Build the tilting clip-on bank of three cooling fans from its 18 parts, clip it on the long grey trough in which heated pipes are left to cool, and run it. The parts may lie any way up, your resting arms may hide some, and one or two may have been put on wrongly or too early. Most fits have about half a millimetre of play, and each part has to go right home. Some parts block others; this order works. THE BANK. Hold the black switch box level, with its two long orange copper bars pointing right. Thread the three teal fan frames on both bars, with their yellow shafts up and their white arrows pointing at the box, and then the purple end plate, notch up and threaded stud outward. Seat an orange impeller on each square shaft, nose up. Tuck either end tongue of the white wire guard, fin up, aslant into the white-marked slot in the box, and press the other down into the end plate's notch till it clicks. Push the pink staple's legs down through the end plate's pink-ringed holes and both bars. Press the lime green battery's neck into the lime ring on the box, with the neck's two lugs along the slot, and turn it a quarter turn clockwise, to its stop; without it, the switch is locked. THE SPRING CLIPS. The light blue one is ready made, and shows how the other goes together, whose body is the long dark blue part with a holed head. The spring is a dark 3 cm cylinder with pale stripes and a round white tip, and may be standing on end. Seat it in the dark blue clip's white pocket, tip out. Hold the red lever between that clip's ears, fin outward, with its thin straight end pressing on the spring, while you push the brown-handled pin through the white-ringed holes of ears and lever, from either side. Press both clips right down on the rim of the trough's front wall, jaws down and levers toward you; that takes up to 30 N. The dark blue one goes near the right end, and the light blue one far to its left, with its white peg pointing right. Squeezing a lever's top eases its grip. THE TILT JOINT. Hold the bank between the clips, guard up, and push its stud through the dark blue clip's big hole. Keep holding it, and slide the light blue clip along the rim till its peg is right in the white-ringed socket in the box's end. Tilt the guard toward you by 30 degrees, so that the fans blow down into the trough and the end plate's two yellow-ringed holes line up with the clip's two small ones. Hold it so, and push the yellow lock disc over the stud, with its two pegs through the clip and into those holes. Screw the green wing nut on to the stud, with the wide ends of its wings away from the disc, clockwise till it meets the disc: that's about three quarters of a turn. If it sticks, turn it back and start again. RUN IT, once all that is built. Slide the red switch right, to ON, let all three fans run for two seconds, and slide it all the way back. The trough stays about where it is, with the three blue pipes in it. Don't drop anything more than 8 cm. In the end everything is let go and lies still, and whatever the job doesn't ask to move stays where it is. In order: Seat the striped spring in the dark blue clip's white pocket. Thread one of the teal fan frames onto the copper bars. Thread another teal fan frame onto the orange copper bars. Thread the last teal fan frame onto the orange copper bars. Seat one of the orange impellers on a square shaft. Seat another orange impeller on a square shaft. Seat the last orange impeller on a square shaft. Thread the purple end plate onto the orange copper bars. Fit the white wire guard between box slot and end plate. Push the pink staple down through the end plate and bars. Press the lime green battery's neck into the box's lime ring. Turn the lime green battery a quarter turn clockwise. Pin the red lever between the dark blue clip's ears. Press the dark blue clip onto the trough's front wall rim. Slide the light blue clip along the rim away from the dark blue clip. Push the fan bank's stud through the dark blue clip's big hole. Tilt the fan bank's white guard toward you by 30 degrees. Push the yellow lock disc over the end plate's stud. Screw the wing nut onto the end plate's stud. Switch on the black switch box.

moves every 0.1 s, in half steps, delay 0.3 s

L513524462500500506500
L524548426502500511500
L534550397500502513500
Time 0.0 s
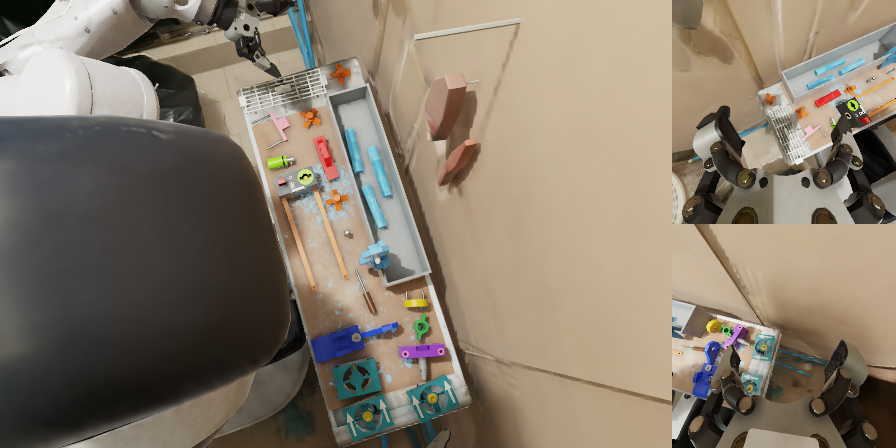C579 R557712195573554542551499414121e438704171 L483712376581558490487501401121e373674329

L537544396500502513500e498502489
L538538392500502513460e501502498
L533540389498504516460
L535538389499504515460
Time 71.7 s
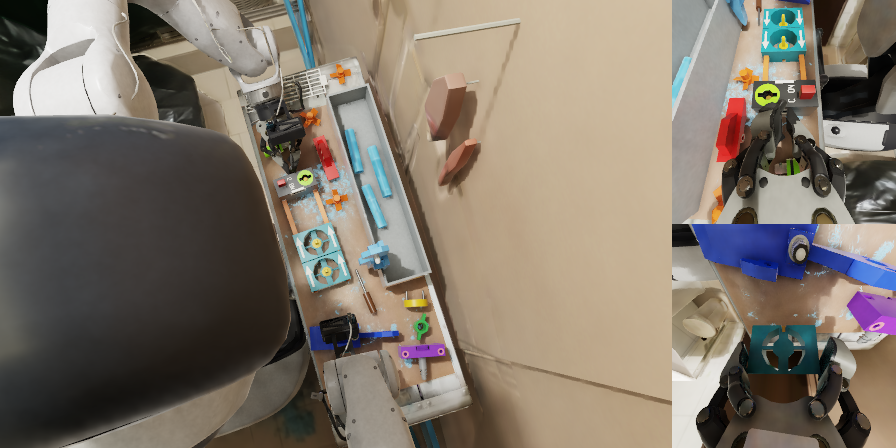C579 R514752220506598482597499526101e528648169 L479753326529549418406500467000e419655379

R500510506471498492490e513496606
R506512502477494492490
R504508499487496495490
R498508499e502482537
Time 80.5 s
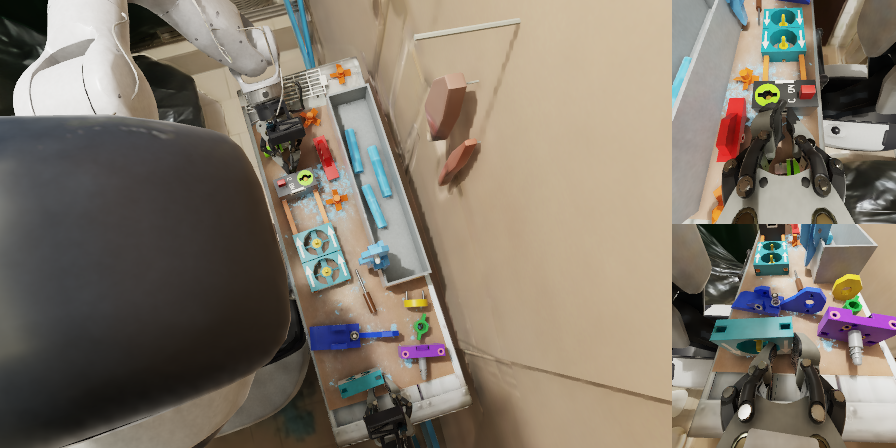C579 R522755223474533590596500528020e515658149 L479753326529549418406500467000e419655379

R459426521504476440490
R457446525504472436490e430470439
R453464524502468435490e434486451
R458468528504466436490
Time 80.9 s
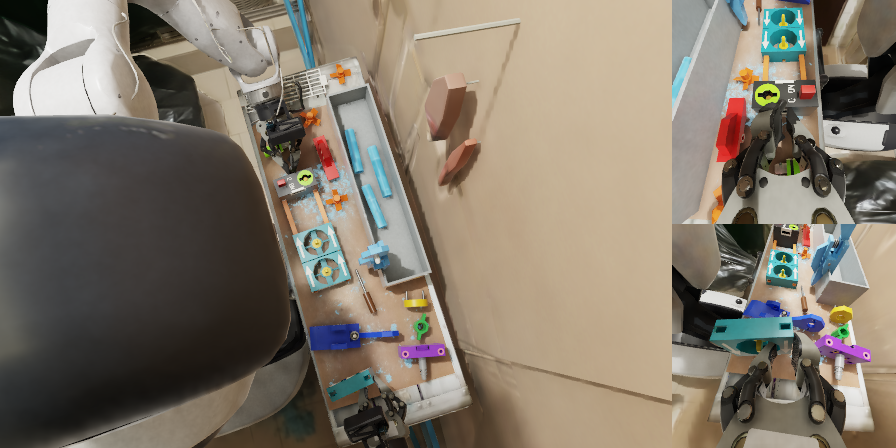C579 R516742225473542587588473540020e508648140 L479753326529549418406500467000e419655379

R458474528503462437490
R458478528502460439490
R462482529502458441490
R464484530502456441490
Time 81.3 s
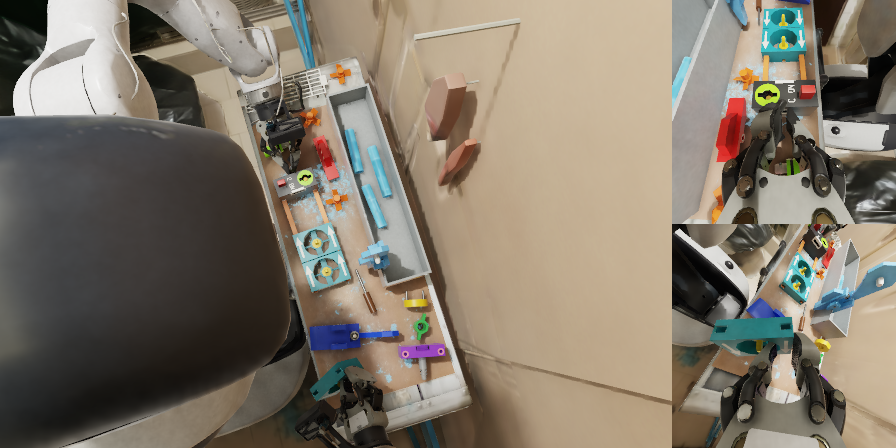C579 R506738229474555579552439560020e498644132 L479753326529549418406500467000e419655379

R467490529500452445490e504502501
R469492529500450447490e518502510
R474496533499448449490
R474498533498446451490
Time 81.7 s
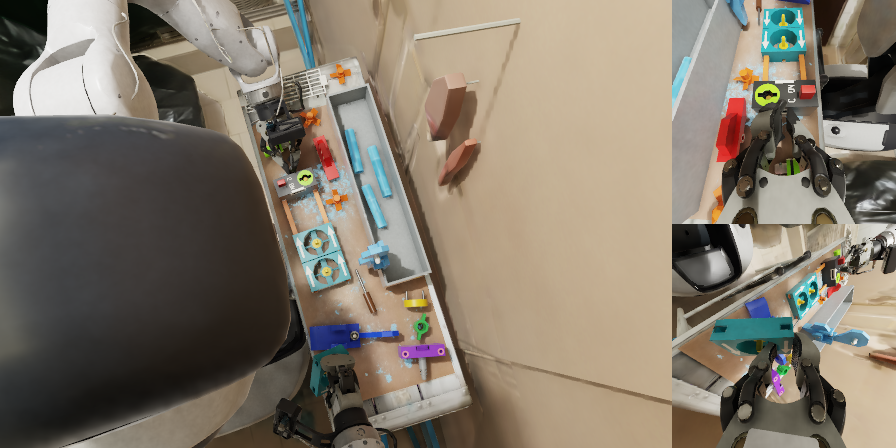C579 R500736234476565572506427568020e497643131 L479753326529549418406500467000e419655379

R482500534498444451490
R484500533498442453490
R490504535497440454490
R492506535496438456490
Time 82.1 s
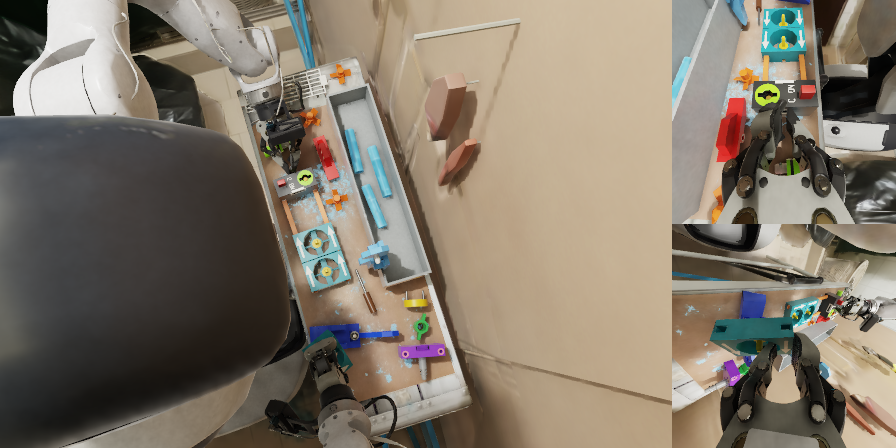C579 R495736240477575562454436562020e505642137 L479753326529549418406500467000e419655379

R496508528496448465490
R498508523497458473490e557458590
R502510520495462477490e550452594
R504512514493462476490
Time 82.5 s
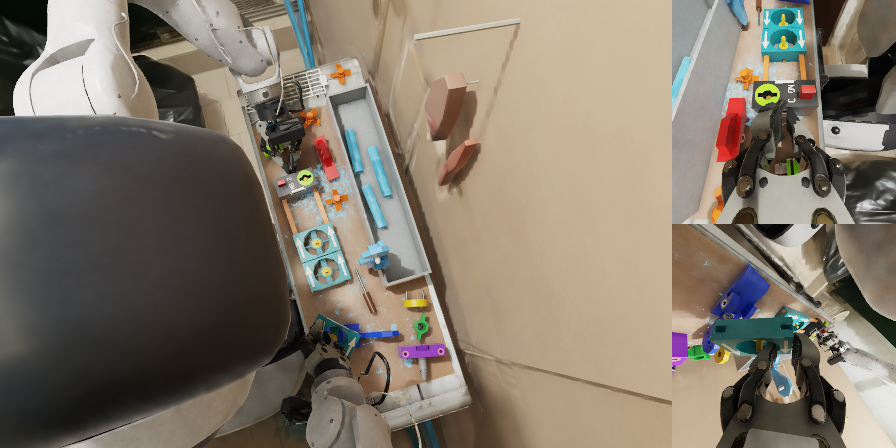C579 R493737246479584551417458536020e518638150 L479753326529549418406500467000e419655379

R505512517495464477490
R507514517497464480490e525456598
R509516518497464480490e521446615
R510520514495462479490
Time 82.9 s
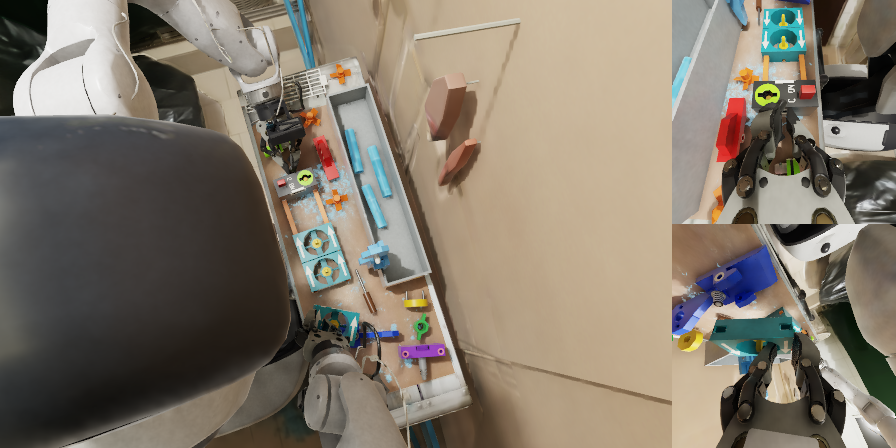C579 R493739250481588543404473512020e527631168 L479753326529549418406500467000e419655379

R507526515494462481490
R509530516494462481490e490460632
R509540512495468485490e484478624
R508548507496476488490
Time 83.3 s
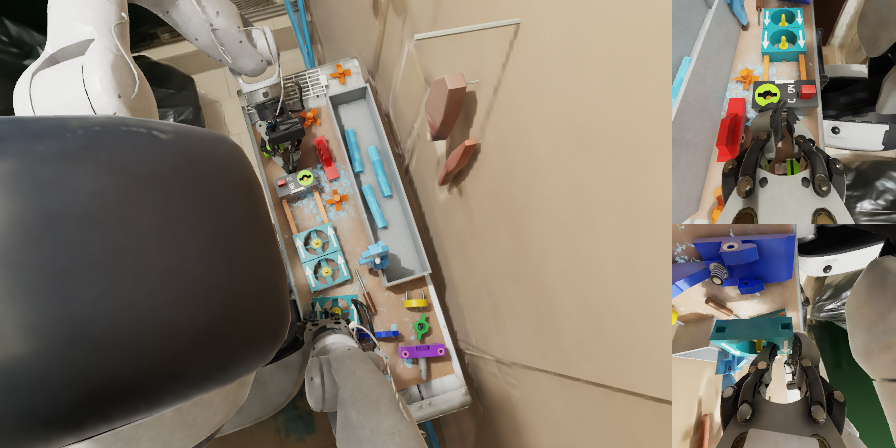C579 R494742255483592536402487484020e530622191 L479753326529549418406500467000e419655379

R506546500496488492490
R501540498e490514558
R501522498e490504541
R504508495
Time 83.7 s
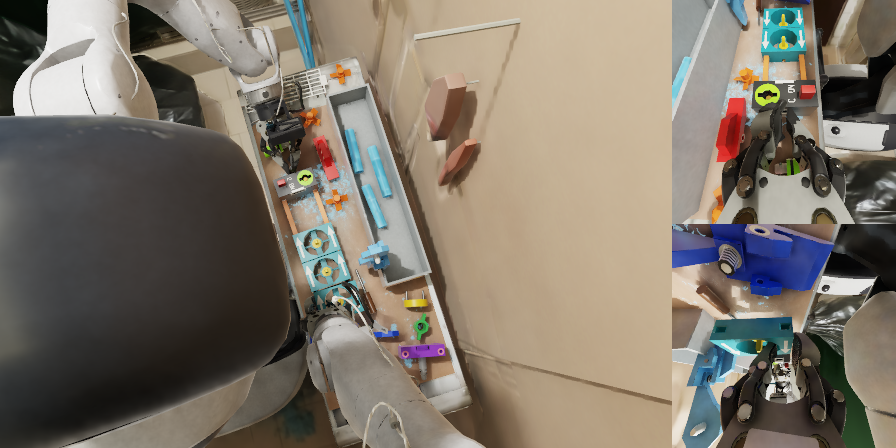C579 R495750257484594531405495468020e529620209 L479753326529549418406500467000e419655379

R505502498
R505502498
R504502499
R504502499
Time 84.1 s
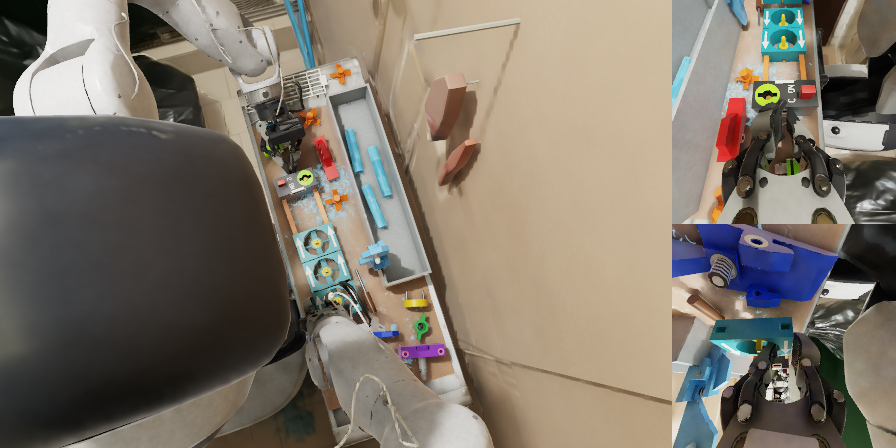C579 R494753257484594531405494468020e528622214 L479753326529549418406500467000e419655379

R504500499
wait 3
R500510500497496501490
R498520499497494503490
R497516497497494501490e484498545
R495514496e477494553
R499516496
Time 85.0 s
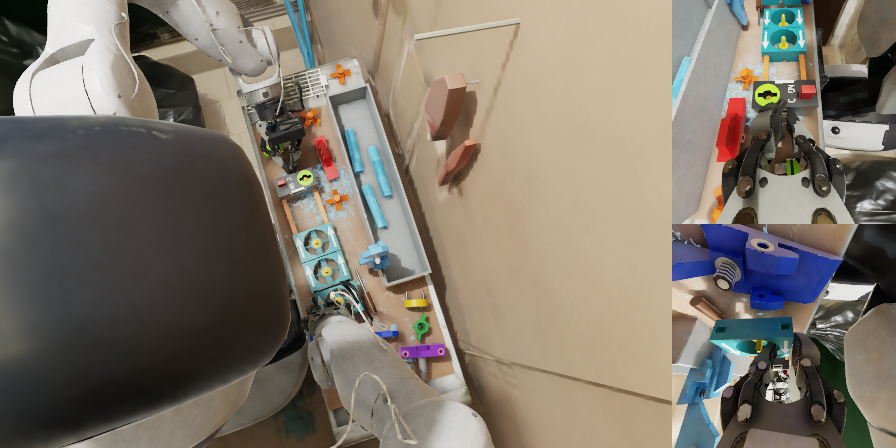C579 R495754257484594530406494467020e527622215 L479753326529549418406500467000e419655379

R501516498
R498514499e487504531
R498510499e484500535
R497512497
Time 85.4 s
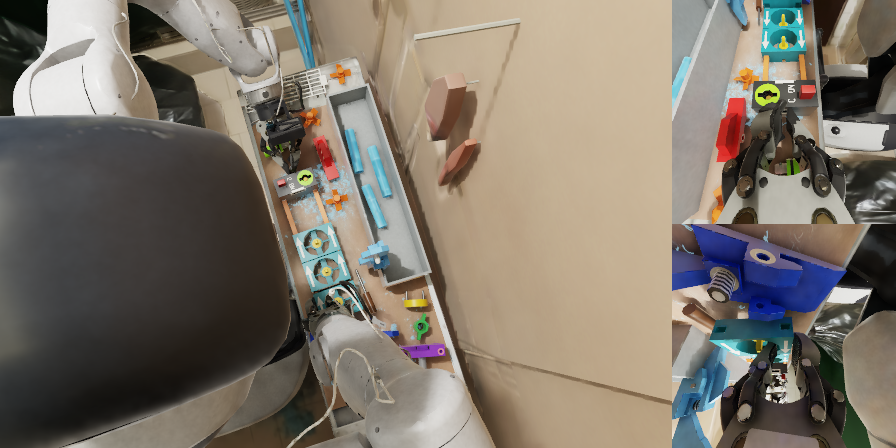C579 R495757257483594529407494465020e524622223 L479753326529549418406500467000e419655379

R500512500
R497510501
R498504499
Re495498509
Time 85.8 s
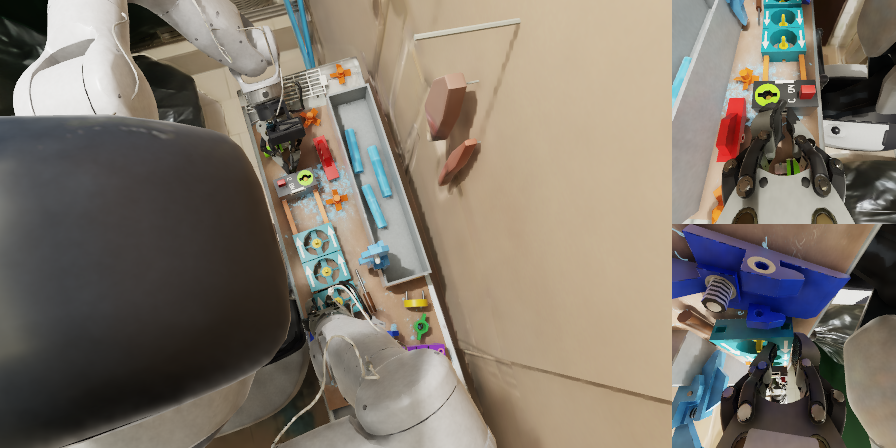C579 R495759257483594529407494465020e523623227 L479753326529549418406500467000e419655379

Re495498509
hold
hold
hold
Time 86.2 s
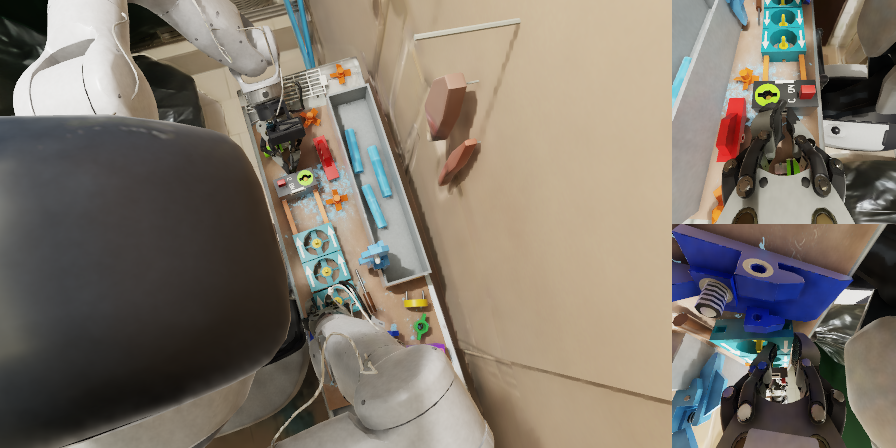C579 R494760257483594529407494465020e523624228 L479753326529549418406500467000e419655379

R500500500
R499500502
R498500506
R496500511
R496500511
R497498516
R495498515
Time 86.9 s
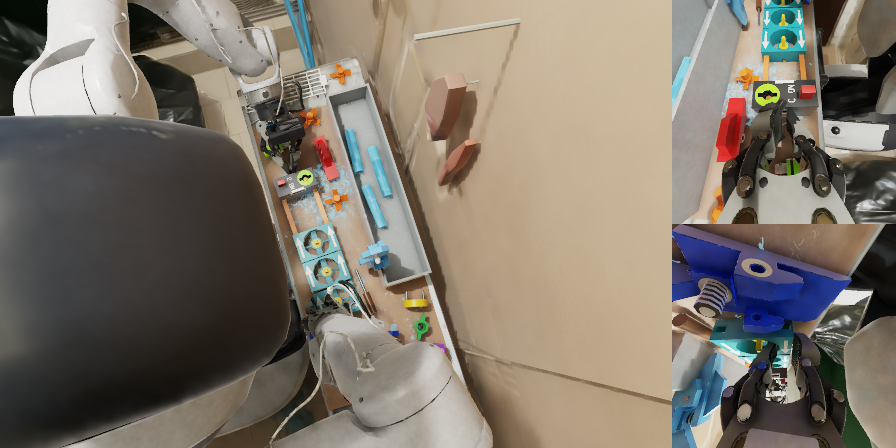C579 R494760257483594528407493465020e522624228 L479753326529549418406500467000e419655379

R496500511
R497500509
R497500508
R495500507
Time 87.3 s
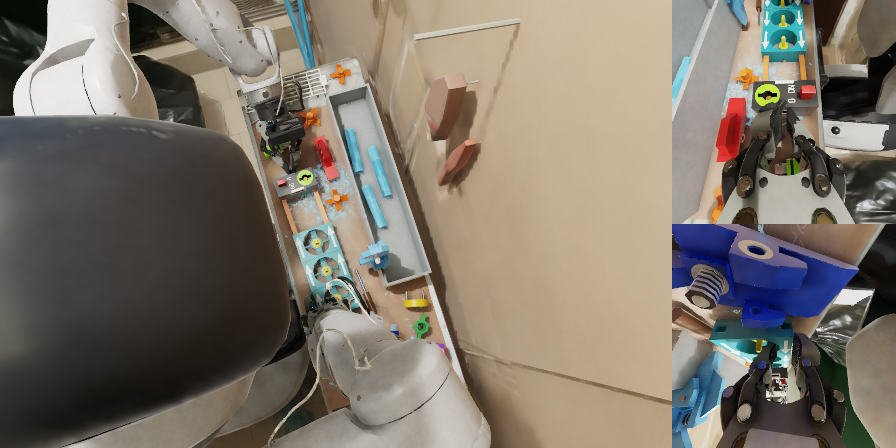C579 R494760259483594528407493465020e522624229 L479753326529549418406500467000e419655379

R495500507
R496500505
R499500504
hold
hold
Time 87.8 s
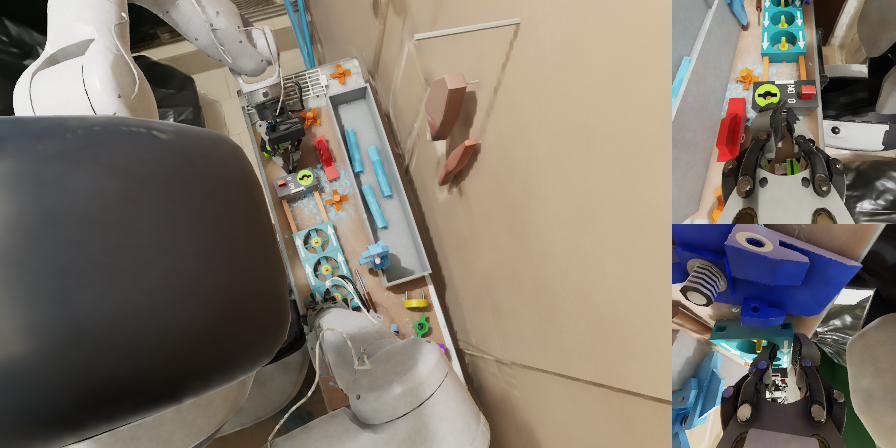C579 R494760259483594528407493465020e522624229 L479753326529549418406500467000e419655379

R497498509
R494498517
R489498530
R485500542
R482500547
R483498543e504514501
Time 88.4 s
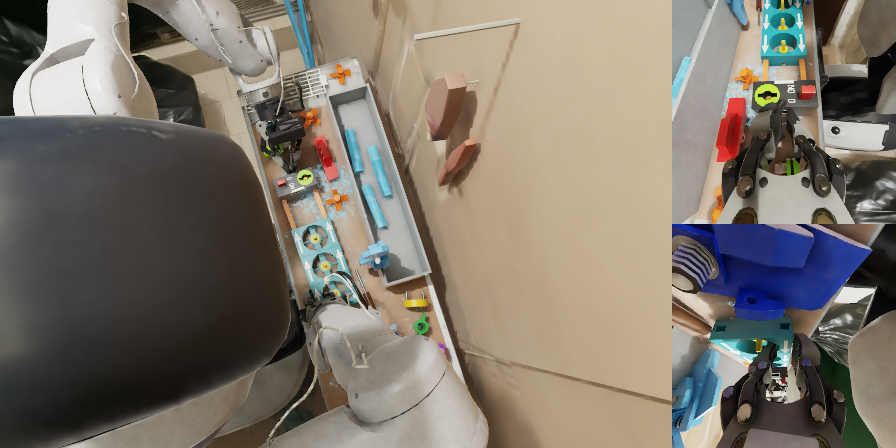C579 R493760262483594528406494465020e521625230 L479753326529549418406500467000e419655379

R488498528e509514493
R491498525
R492500523
R492500523
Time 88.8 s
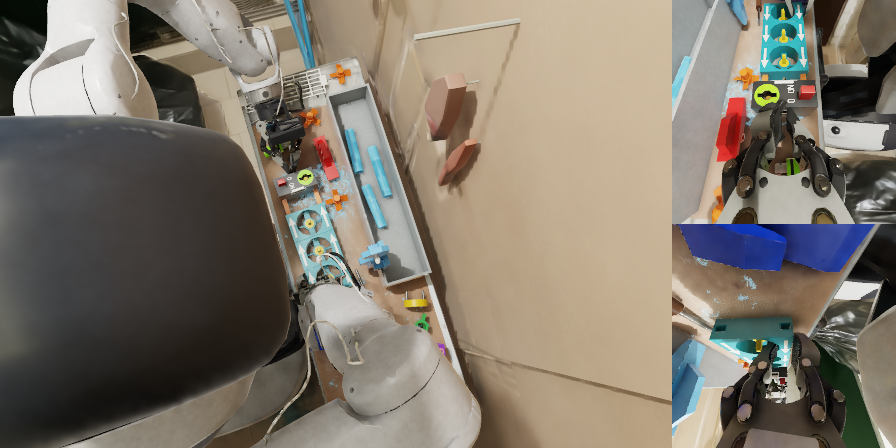C579 R489760270483594528407493465020e520626232 L479753326529549418406500467000e419655379

R494500517
R495500513e507510492
R496500511e510512489
R496500511
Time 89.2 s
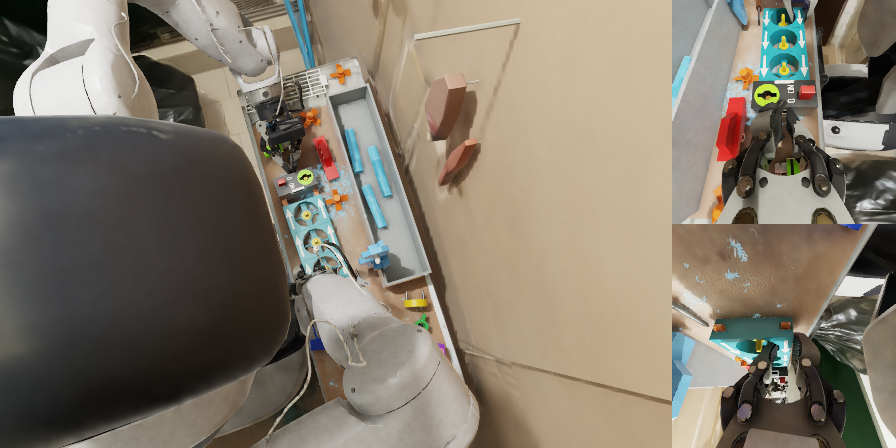C579 R488760274483594529407493465020e521628232 L479753326529549418406500467000e419655379

R498500512
R498500512
R497500508
hold
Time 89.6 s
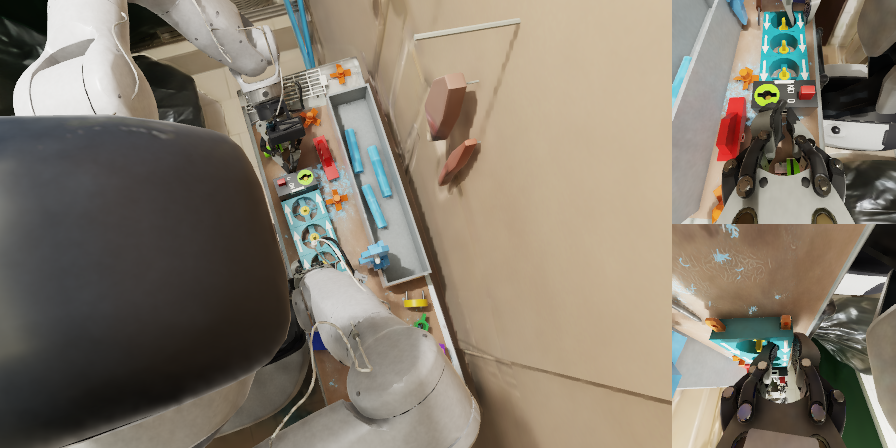C579 R487760277483594529407493465020e521629232 L479753326529549418406500467000e419655379

hold
hold
hold
R500500500500502500514 L499498504
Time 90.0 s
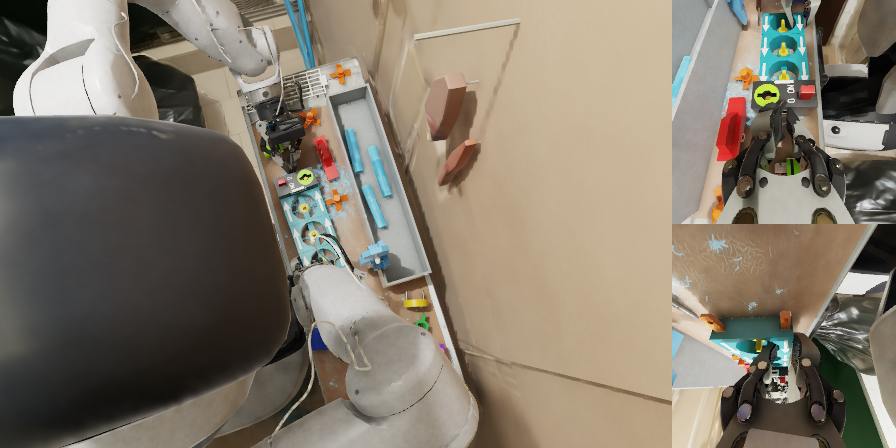C579 R487760278483594529407494465020e521630232 L479753326529549418406500467000e419655379

R500500500500502500507 L497494508
R500500500500500500505 L499470515511506493500
L503450522519512488500
R501470498 L511464534535524478500
R501440498 L514494543548536472500
R521442482491526507500e520458448 L516502544549542470527
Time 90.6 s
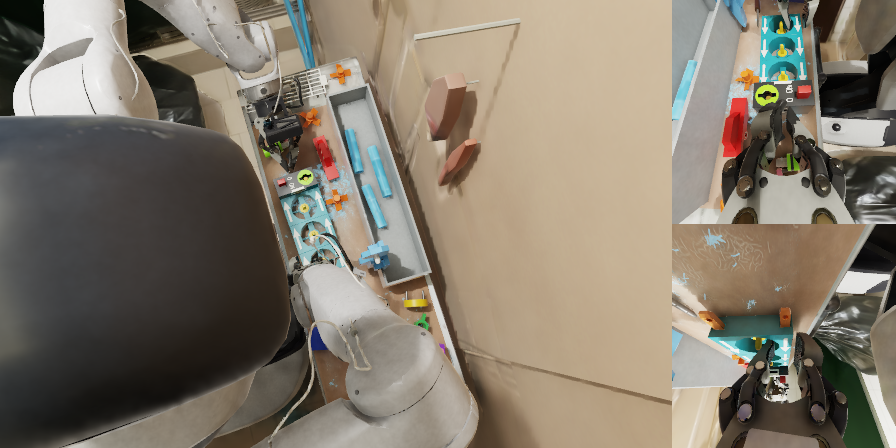C579 R487760278483594529406494465027e521628231 L479748328528553420404506471000e418650380

R540460463481550517500e533478425 L518500545548544472527
R549476458478560520500 L519500543547546476520
R548484460479562518500 L520500541543548479505
R549490458478562515500 L519500543542550483500
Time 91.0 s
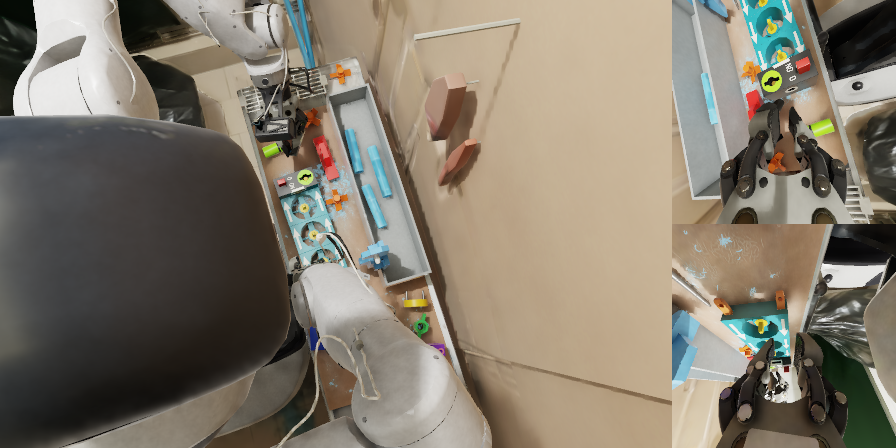C579 R489751275482595526403488477027e523623226 L481749336519572433404528502014e417643381

R549492458478562515500 L519500543541554485500
R551494458476562513500 L522500540540556489500
R551496458476562513500 L522500540539556492500
R548498460475562510500 L522500535532554494500
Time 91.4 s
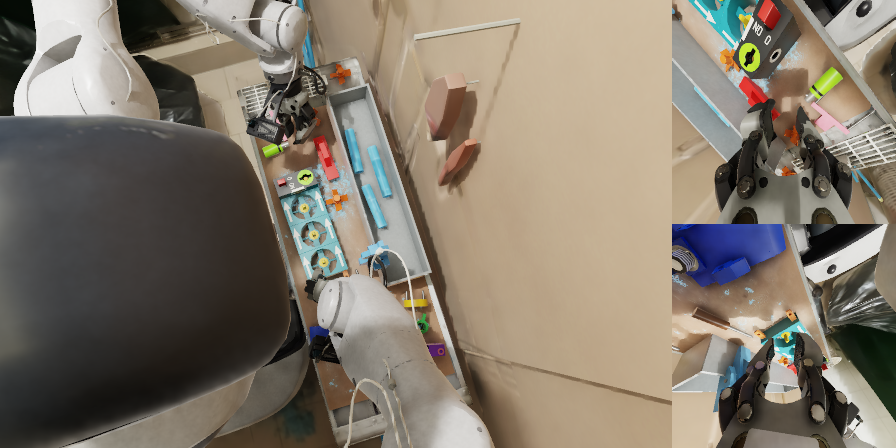C579 R498748265478596517408474530027e528622212 L483750346508590458420531552026e418642381

R547500457475562510500 L518502532529550497500
R545500456476562508500e509516450 L514502526523540500500
R548502455474564508500 L512502519518534502500
R542504458474562508500 L510502520518532504500
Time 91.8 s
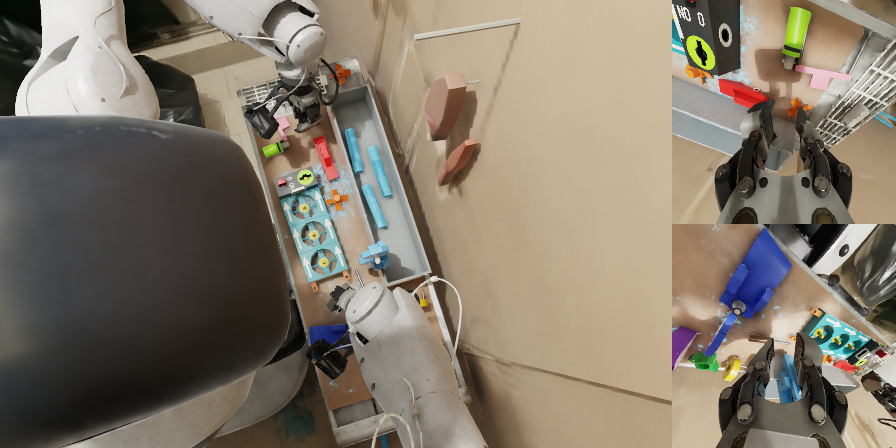C579 R508748256476597509434477571027e531624203 L486751355498598481449515585026e422646381

R545508456473562505500 L510504520518532504500
R540514463478554503500 L509500522512520502500
R536520470481544500500 L509496518508510501500e527476503
R519514483489524500500 L507496511
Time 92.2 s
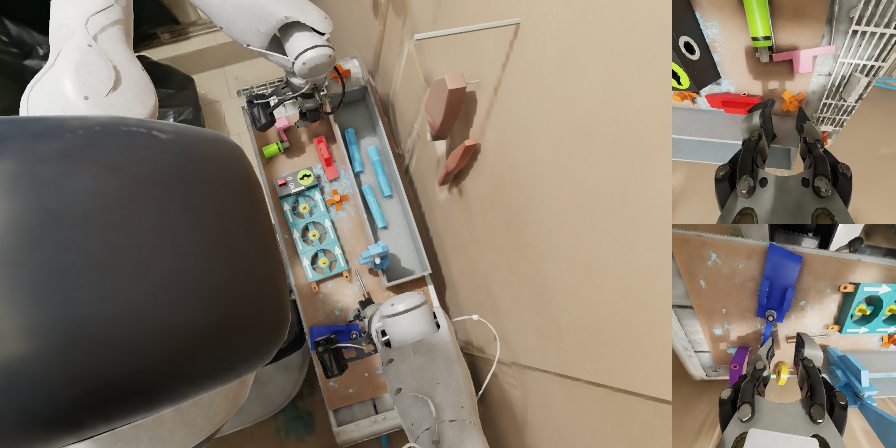C579 R517749246474596501474493596027e532627195 L487752357493600493468504595026e427646382

R506504496497506501500 L503498503
hold
hold
hold
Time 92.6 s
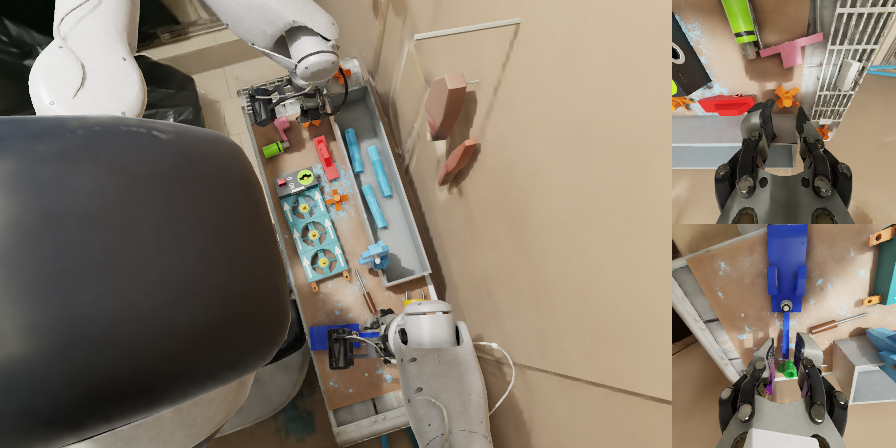C579 R521751242473596498493501600027e532630193 L488751359492600497473501596026e431643382

hold
R499514502503500499500 L499514504
R501526504 L498526506
R499528502502502501500 L494528504
R501522503 L495520502
R501518498e500502517 L497518501
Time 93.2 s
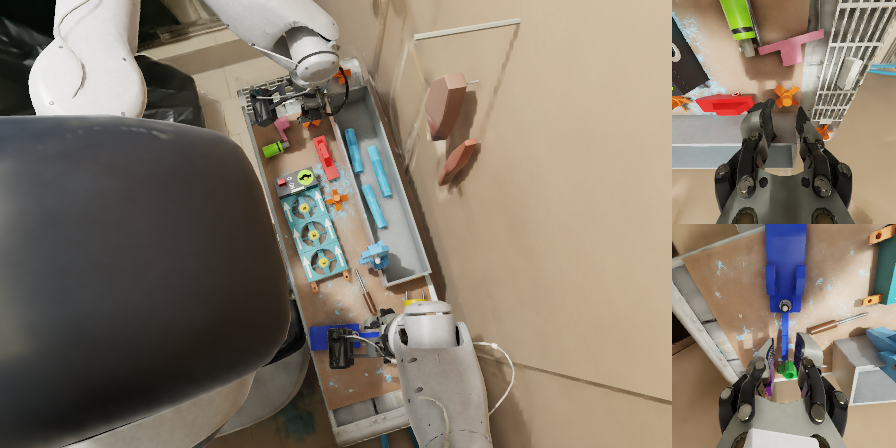C579 R521753243474596499494500600027e533631193 L488753360493600497473501596026e432643382

R501516498e500498519 L497516501e522494499
R501514496 L497514501e522490499
R503512499 L501508504
R499512497 L503508503
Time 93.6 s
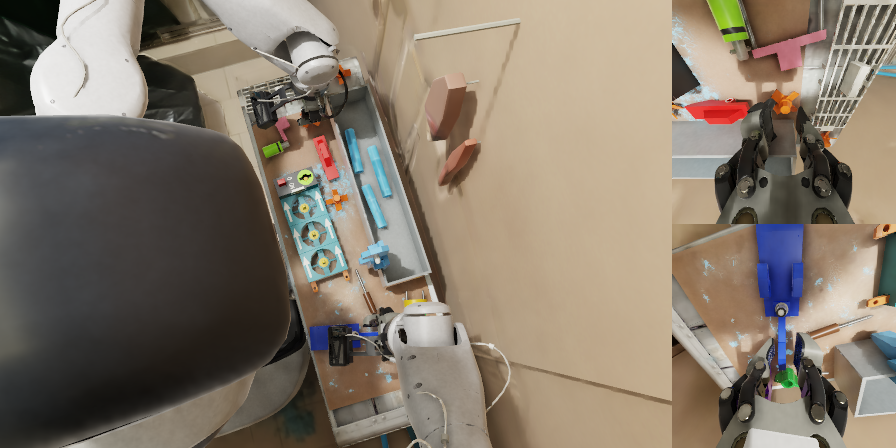C579 R521757243473596500494499600027e533634195 L487758360493600496472502596026e434644382

R499512497 L499510502
R501512498 L499512502
R501508498501500498472 L497508501501500503473e515496499
R501504498501500498472 L498504499501502503473e513494500
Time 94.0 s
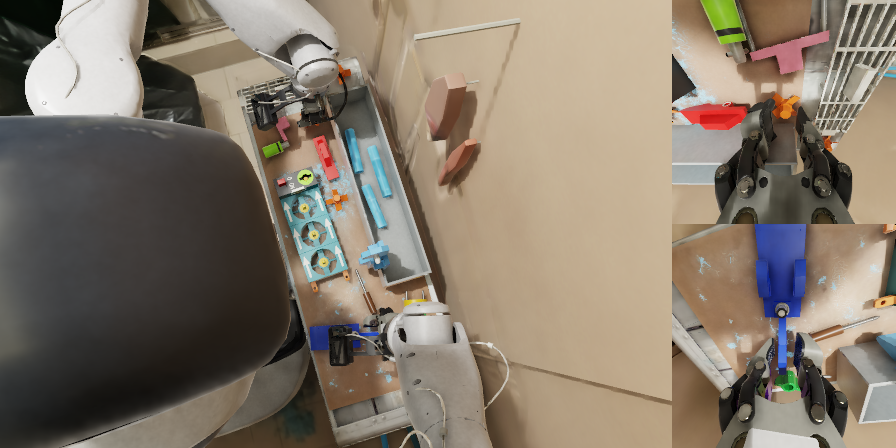C579 R521759243473596500495499600027e533634196 L488759360493600497473501596026e436644382

R499502497500500500485 L501500503502502501485
R499502497500500500490 L501500503500500500487
R499502497500500500490 L499500502500500500487
R499502497500500500490 L499500502500500500487
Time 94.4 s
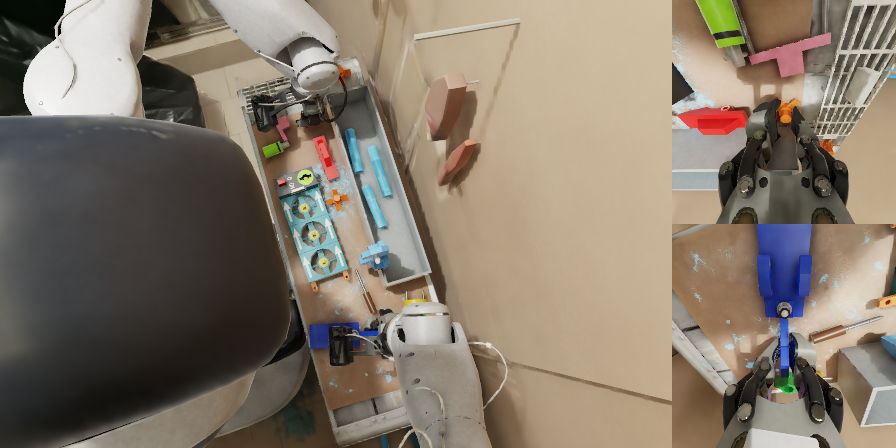C579 R522760244474597500494498600010e533635196 L488760360492600497473500596013e438643382

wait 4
R498484499 L500480500
R498466499 L500460500
R501440490501514498490 L503446491501502498490
R500422483501528498490 L504440482501506498490
R498438476501534498490 L503444467499512497490
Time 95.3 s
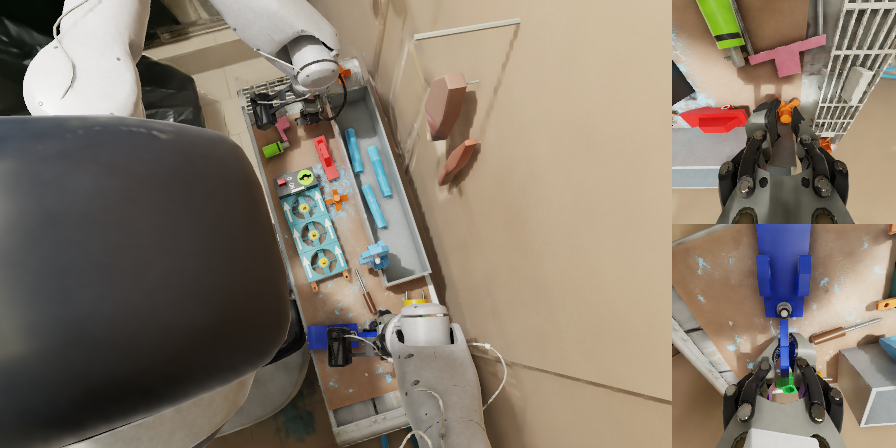C579 R521758243474596499494499600011e533632194 L487757361491600497473500596013e436642382

R499458474501536496490e487462447 L504450459499516497490
R494476470501538498490e486472450 L502460448499518497490e506480500
R497484467501538498490 L501466443499520497490e519476500
R495494466501538498490 L497470431500528500490
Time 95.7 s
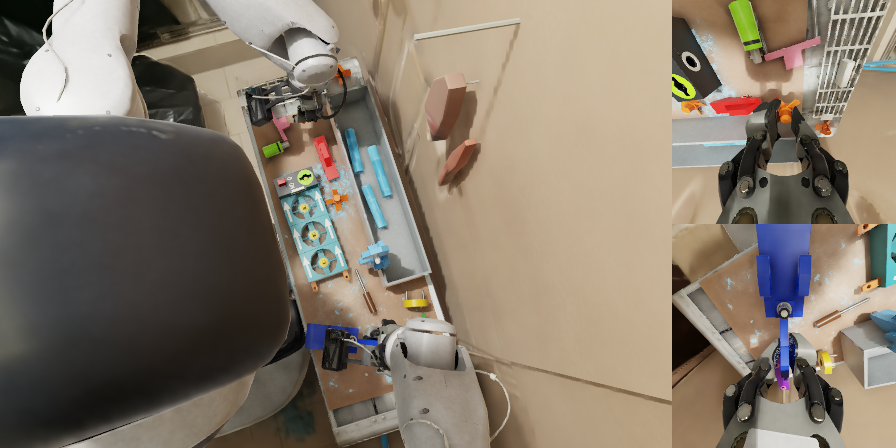C579 R520746238475597505518499598011e531625184 L487746355491600498481500598013e433638383

R494498468502538501490 L498472421501532498490
R492506469502538501490 L497480401501538498490
R494514468502538501490 L494486390500542500490
R492526469501534503490 L492500385499544502490
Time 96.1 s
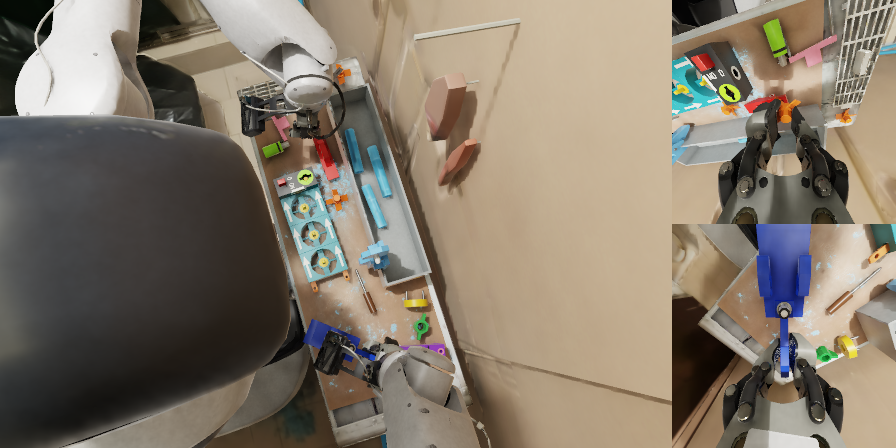C579 R519745232478597511541499591011e529623175 L486740344492600499495500600013e437635382

R493536472501532503490 L493510387500544500490e626496455
R491542478501522503490e494540470 L491524404499536502490e618500448
R495542485501514503490e498542480 L491534429501530503490
R499536497501508503490 L494540456501518503490
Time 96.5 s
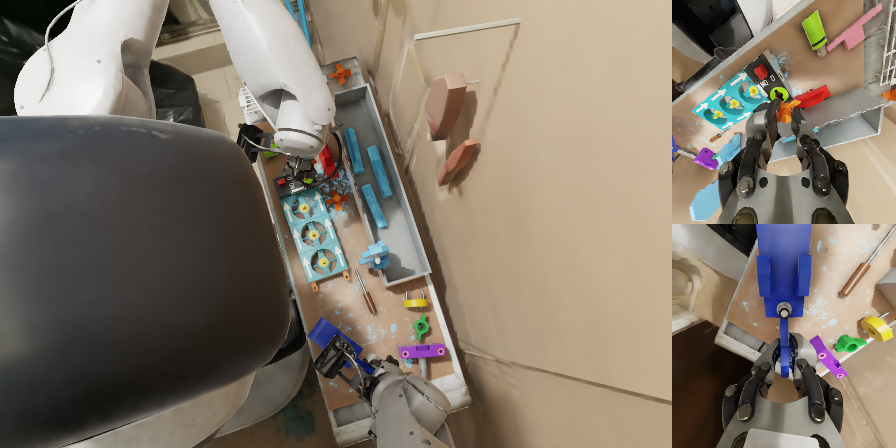C579 R518750226482597518565498576011e526627166 L486739320493600502527500596013e457634377

R501530503 L494540470499510502490
R502516505 L498540487e540502472
R502504505 L498538495e538494471
R504498506 L500522506
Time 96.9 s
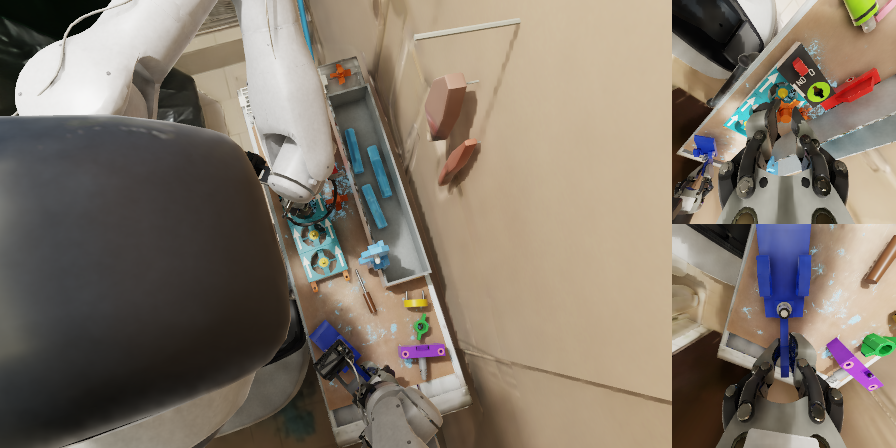C579 R516758223482596519570499571011e526633163 L485746310492600504541500591013e473636369

R504498506 L499506504
hold
hold
hold
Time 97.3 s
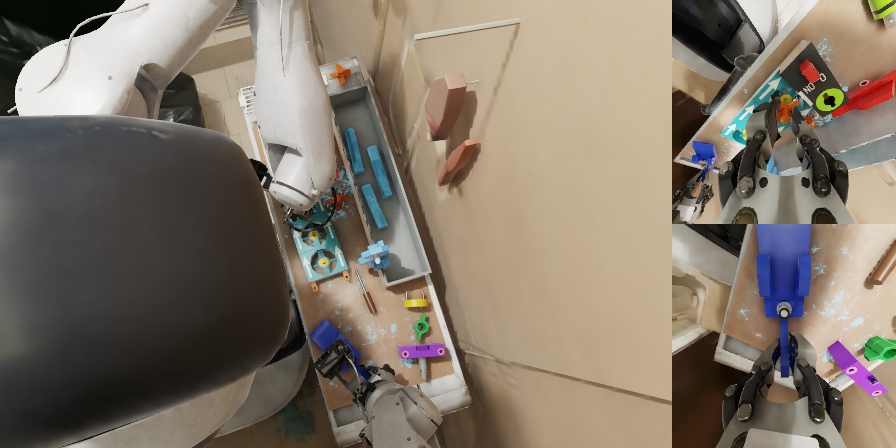C579 R517758223482596519570499571011e527634164 L484751309492600504541500591013e477637366

hold
R501504498499500497490 L500506500
R501506498499498496490 L502510501
R499504497 L500508500
R497506497499500497490 L500508500e522480480
R499508496498500495490 L500510500e528476474
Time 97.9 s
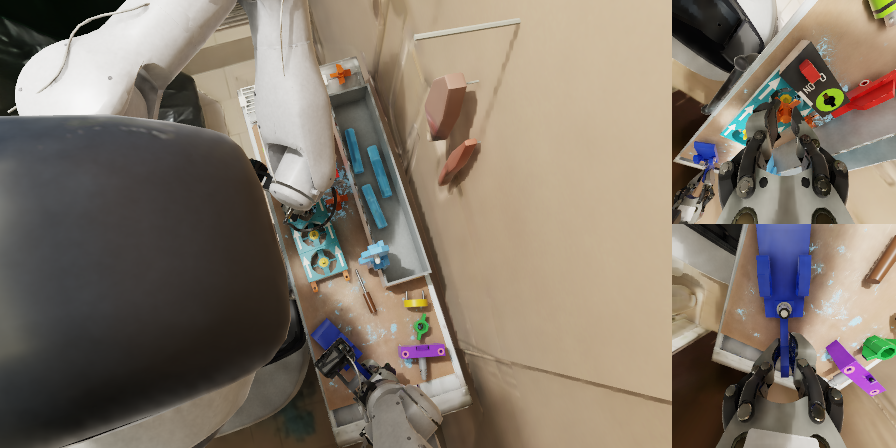C579 R517759224483597520569497572011e527634164 L485752309492600504541500591013e478636365

R495506496 L504510506
R494502498 L504514506
R497502497 L504512506
R497502497 L504512508e510494491
